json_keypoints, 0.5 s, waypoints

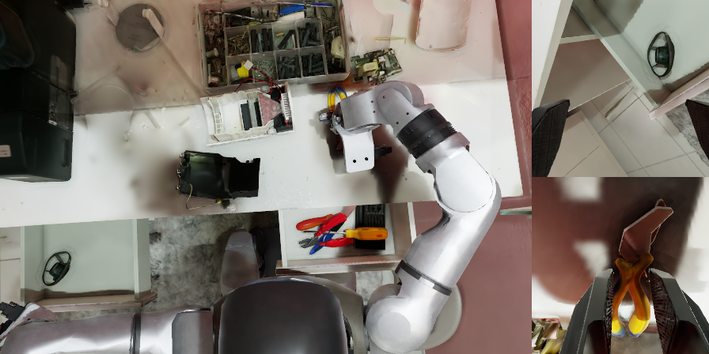R 319 -127 12, 14 2 -99, -13 99 0, 23. L 20 487 47, 51 37 -78, -61 -49 -63, 81. Camera 151 -6 703, 11 5 -99, -6 -100 -5
{"right": {"points": [301.9, -129.3, 131.2, 321.8, -148.3, 12.4, 316.4, -105.4, 12.5]}, "left": {"points": [-41.0, 442.0, 140.6, -10.5, 462.1, 15.6, 50.8, 511.2, 79.3]}}

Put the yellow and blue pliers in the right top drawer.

{"right": {"points": [299.9, -129.8, 153.4, 318.4, -138.4, 34.7, 315.7, -118.5, 34.5]}, "left": {"points": [-40.9, 442.7, 140.3, -10.5, 462.7, 15.1, 51.3, 512.3, 79.7]}}
